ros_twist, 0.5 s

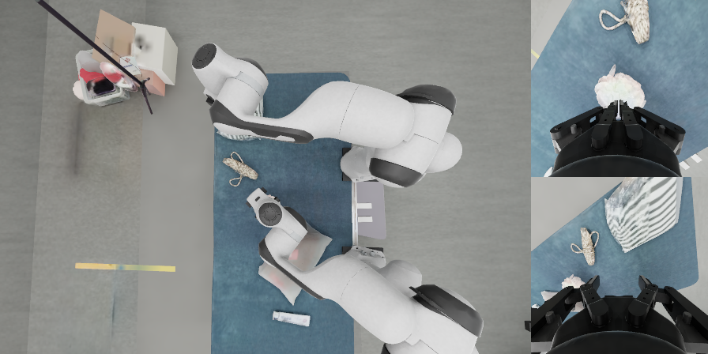R 524 -368 303, -23 11 -97, -46 -89 0, 75. L 443 -28 130, 2 2 -100, -71 -70 -3, 4. Camera 449 -99 1078, 0 -7 -100, -100 -3 0

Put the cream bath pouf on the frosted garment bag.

right_twist: {linear: {x: 0.000, y: 0.000, z: 0.000}, angular: {x: 0.00, y: 0.00, z: 0.00}}
right_gripper: {position: 0.075}
left_twist: {linear: {x: -0.038, y: 0.098, z: 0.035}, angular: {x: 0.00, y: 0.04, z: 0.01}}
left_gripper: {position: 0.000}
